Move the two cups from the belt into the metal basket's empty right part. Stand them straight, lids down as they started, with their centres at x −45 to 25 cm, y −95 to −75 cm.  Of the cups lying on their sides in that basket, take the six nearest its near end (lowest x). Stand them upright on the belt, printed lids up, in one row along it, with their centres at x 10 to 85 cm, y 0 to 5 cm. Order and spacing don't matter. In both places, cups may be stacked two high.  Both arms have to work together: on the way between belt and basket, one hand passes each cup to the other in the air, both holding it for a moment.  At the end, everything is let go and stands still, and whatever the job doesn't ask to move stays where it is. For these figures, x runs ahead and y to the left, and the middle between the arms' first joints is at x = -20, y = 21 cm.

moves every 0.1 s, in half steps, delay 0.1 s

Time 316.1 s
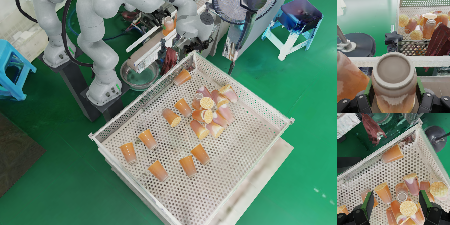C564 R526806497490596525596503529081e425690477 L494838585567548443435501424072e380725570

R488490519512488510500 L494478505503498505460
R490490520512488508500 L492464506503498505460
R488490519512488508500 L491434508503498505490
R488490517512488508500 L489404509503498505490
R489490515510488509500 L487378507500498506490
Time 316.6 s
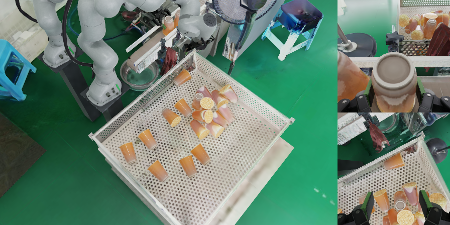C564 R525805501484594532593503537081e427691478 L494836586568548444436502424072e379723570

R489492513510490509500 L483364501500498506490
R490492512508490507500 L476370497500498508490
R490494512508490507500 L476376482500500508490
R489492513508490507500 L478384470501502509490
R488492511508492509500 L479402466501502509490
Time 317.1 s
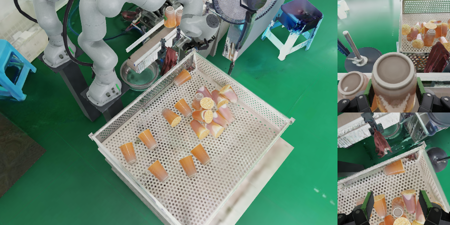C564 R524804504480591536590503543081e428691479 L496817587568547444436502423072e374715567

R491492510508492509500 L489418442501506509490
R491492510508492509500 L495434421501506509490
R491492510506492506500 L500446414501508509490
R491492510506492506500 L507458406501508509490
R489492509506492506500 L509464404501508509490
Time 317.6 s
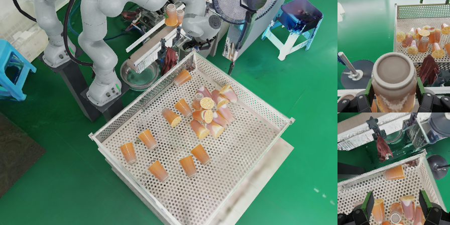C564 R523803507476589539588502548081e430692480 L499808575565547441432501427072e371710563

R489492509508492507500 L511468405502508507490
R490494505506494508500 L504470426502506507490
R490494505506494508500 L508474427502506507490
R492494506506494508500 L513476426502504507490
R491492508506494506500 L519480418504506508490
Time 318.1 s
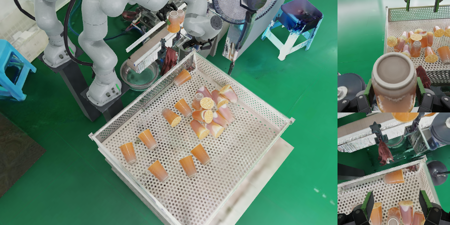C564 R522802509473587542585502552081e431693481 L502807559561547437428501431072e372710559

R492492506506496506500 L519480433505504506490
R490492505506494506500 L524490430505504506490
R489492507506494508500 L528502431503502505490
R489492507506492508500 L534512425503502505490
R490492505504494508500 L532510439
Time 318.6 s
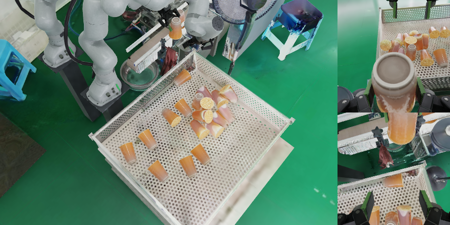C564 R522801511470585544583501555081e433694482 L505809545558549435425501434072e374711555

R492494506506494506500 L539512437501500504490
R490492505506494506500 L542512433499500504490
R489492507508494507500 L548514427499500504490
R491492503506494508500 L543508438
R491492503504494508500 L542508440499498502490
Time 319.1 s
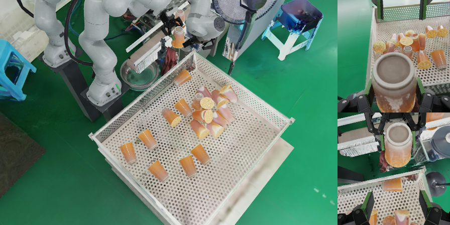C564 R521800514467582546581499559081e434694483 L509815532555550433422500437072e379716553

R491492503504496508500 L540506446
R492492504504496508500 L539502449499498502490
R491494501505496506500 L535500454
R492494500503496505500 L533496460
R492494498503498505500 L527490473
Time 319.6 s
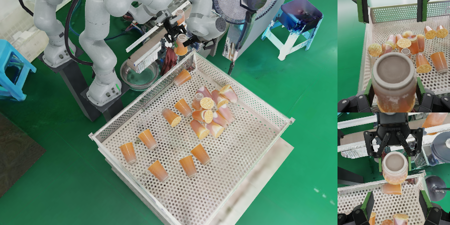C564 R521800515465581547579499561081e435695483 L513820523554550432421500438072e383720550

R492494500502498507500 L524488476
R492494498502498507500 L523486480499496502490
R492494498502498507500 L521484479
R492494498 L521486479
R492494498 L522486477
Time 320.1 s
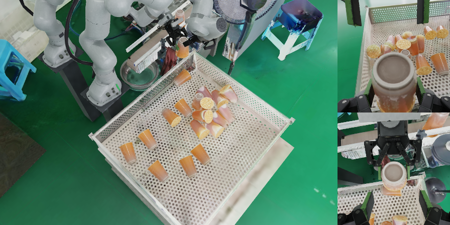C564 R521800515463580548578499562081e436695483 L515821520553550432421500439072e385723549

R492494498 L522488477
R492494498 L519486481
R491494495 L517482486
R494494494 L515480492
R495496494 L514478494
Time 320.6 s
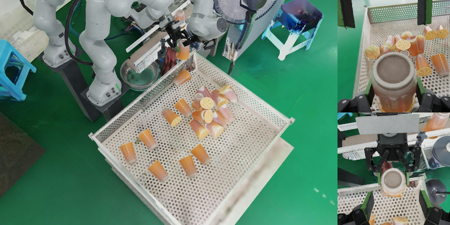C564 R520799516462579548578499562081e436696483 L516822518553550432421500439072e385724548

R497498497 L514478494
R496498499 L514478494
R496498499 L510480495
R497498497 L508484496
R497498497 L506486495
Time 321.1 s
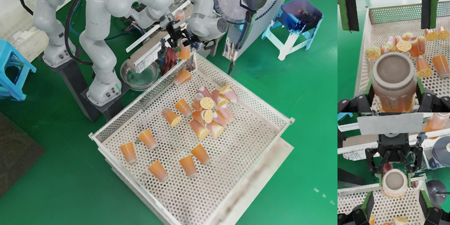C564 R520799516462579548578499563081e436696483 L517821518554550432421500438072e385724548

R497498497 L506488495
R497500497 L506488495
L506488495
L506488495
L506488495
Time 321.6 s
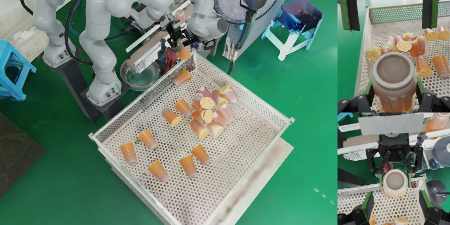C564 R520799515462579548578499562081e436696483 L517821518554550432422500438072e385724548

L503488497
L503490499
L500492500
L497494503
L497494503
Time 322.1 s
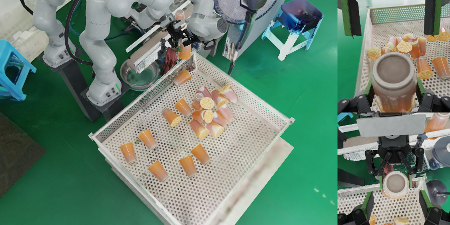C564 R520799516462579548578500562081e436696483 L518820517554550433422500437072e385724547

L497494503
R496508501 L497494503
R492514504502498501500 L497494503
R488526511 L497496503
R484538518503498503500 L497496503
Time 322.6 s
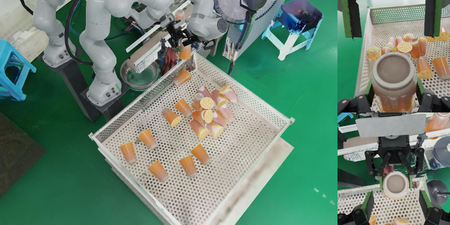C564 R519800516461578548578501562081e437696484 L518820517554550433422500437072e385724547

R484532516 L497496503
R486534519 L497496503
R488530519507502498500 L497496503
R490528520508502496500 L495496503
R490524520508502496500 L495496503
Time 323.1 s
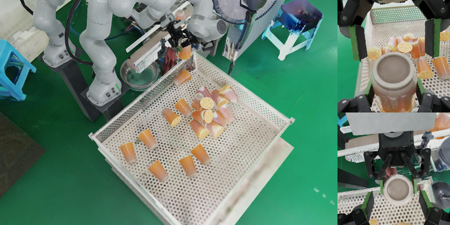C564 R516805518457578547577504563081e439697485 L518820517554550433422500437072e385724547

R492522518508502494500 L496496501
R492522518508502494500 L496496501
R495520517508502494500 L496496501
R493520517506502494500 L496496501
R495520517506502494500 L496498501
